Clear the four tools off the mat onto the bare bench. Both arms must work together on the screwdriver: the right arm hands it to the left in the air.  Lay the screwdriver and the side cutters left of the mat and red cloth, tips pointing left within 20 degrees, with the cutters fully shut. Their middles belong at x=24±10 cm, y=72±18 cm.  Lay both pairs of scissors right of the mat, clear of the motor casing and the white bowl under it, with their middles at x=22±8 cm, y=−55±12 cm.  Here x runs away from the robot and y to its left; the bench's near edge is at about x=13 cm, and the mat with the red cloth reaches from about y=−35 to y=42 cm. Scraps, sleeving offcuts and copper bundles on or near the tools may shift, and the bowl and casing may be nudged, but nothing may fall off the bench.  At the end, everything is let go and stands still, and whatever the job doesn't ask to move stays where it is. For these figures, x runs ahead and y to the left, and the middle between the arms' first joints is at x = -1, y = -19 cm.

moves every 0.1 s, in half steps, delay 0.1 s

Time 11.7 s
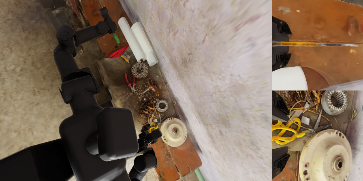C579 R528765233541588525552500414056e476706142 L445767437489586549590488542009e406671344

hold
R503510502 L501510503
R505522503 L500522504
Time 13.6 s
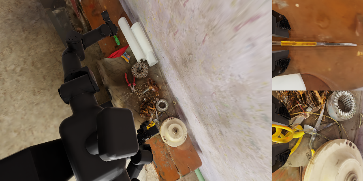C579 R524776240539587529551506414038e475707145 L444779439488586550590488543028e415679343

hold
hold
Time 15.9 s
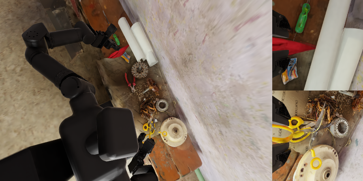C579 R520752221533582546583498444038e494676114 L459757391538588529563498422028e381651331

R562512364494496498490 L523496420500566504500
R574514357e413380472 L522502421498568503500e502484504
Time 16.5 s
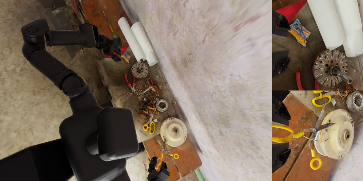C579 R543755181531583546585497448038e483643105 L467757365543590493490497401028e384645335

R592524388 L523510424497566501500
R575552413 L519512427496566502500
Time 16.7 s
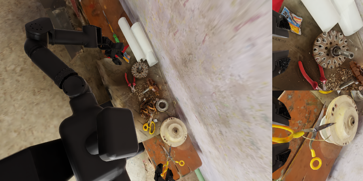C579 R551758170532583546585497448038e484643105 L469758357540590482466496406028e387645338

R561574439e547548502 L522512426496566502500
R533588467e553554506 L522512429496566502500
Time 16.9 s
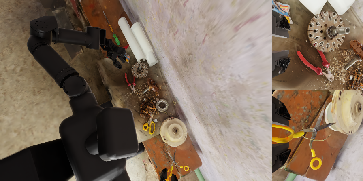C579 R558764164533583546585495448038e488647105 L472759350534590471444494417028e392645341

R522590481 L522510426494566501500
R514566490 L519510434496560502500
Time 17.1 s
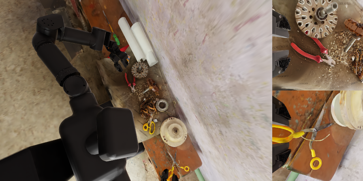C579 R560773163533583546585495447038e494651105 L474760342525589463426493433028e397646345

R509544489 L516510442496554502500
R507522493499502502519 L512506460497536501500
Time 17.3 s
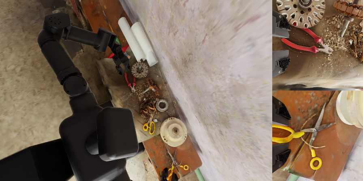C579 R561778162533583546585496447038e497654106 L476761336517589458414492449028e402647348

R505510496498502499519 L506504476497522501500
R503504495498502499517 L500504488499510502500
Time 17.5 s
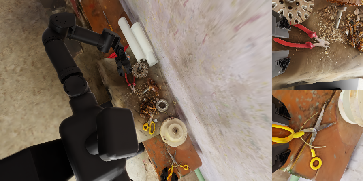C579 R561779162533583545585495447047e499655106 L477761334513589456411491456028e405648350

R500504496500500500508 L500502496
R502502497
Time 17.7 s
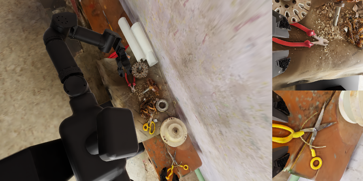C579 R561779162533583545585495447055e499655107 L477762333512589456410491457028e406648350

R502502497
hold
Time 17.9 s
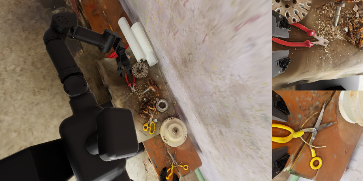C579 R561779162533583545585495447055e499655107 L477762333512589456410491457028e406648350

R500500496
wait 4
R501484498 L500514493
R500470500 L501528487
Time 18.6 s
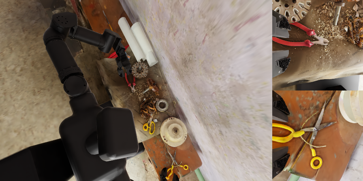C579 R561778162533583545585495447055e498654106 L477762333513589456410491457028e406648350

R495444511499502502500 L501556477499502502500
R489426521499504502500 L503576469
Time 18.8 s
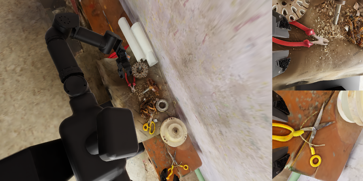C579 R561774162533584544584496446055e494652106 L478767331513589456410492457028e410650352

R473440556499508502500 L500564471
R455466580498514503500 L495544482
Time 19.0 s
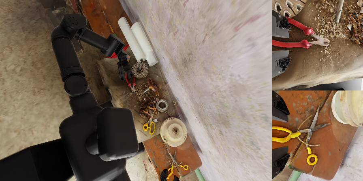C579 R559767165534584541582495443055e491649105 L478774327512589455410491458028e415651353

R432484613499516509500 L499522494499500502472
R420494627498520511500 L499510497499500502472
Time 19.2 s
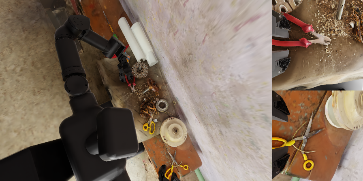C579 R553766174535586537577496437055e492651105 L478777327511589455410490458020e417653354

R415494638498518511505e545566515 L500502500500500500480
R413494639498518511505e551590528 L499502502500500500488
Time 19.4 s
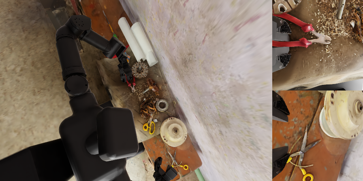C579 R545766187535588532572497430056e496657107 L478777327511589455410490458013e418653354

R414494640499518509505 L486500496500500500488
R415494638499518509500 L476496489500500500488
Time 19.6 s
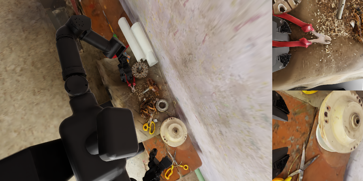C579 R537766199535590527566497425059e498669111 L478777327511589455409491459013e417653353

R415494643498520511500 L467486485
R417492646501518510500 L464478486
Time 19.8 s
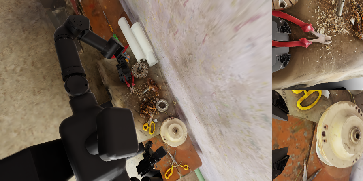C579 R528766212534591522559498419060e494685120 L474776325511589455409490459013e414652353

R429494628500516507500 L476454494
R432498609499516509500e425596627 L488434500
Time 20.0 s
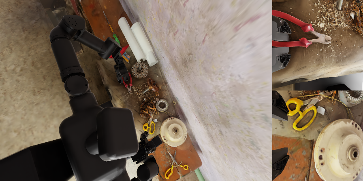C579 R521765225533592520553499415060e487700133 L469773324509589455410488459013e408650351

R451500576498510506500e436558595 L502442504
R468500546500506504500 L504458505
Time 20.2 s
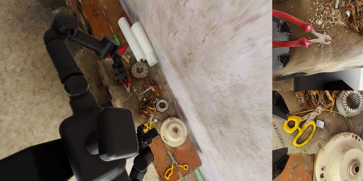C579 R515765234532593518549500413060e481706143 L469766324510589455410489459013e403648349

R489502517 L503478502
R494500506 L507492504
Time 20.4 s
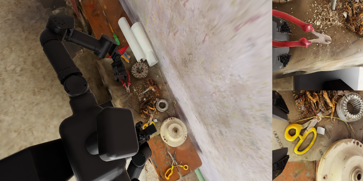C579 R514765236531593517548500412060e479708146 L469764324511589455410490458013e401647348

L506496502
L506496502
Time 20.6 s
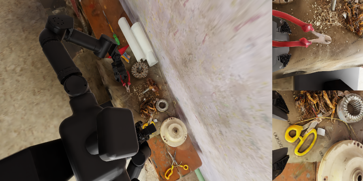C579 R514765236531593517548500412060e479708147 L469764324511589455410490458013e401647348

L506498502
L504498500
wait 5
R503514502 L498498506500492500490
R505528503 L496498514500486500490
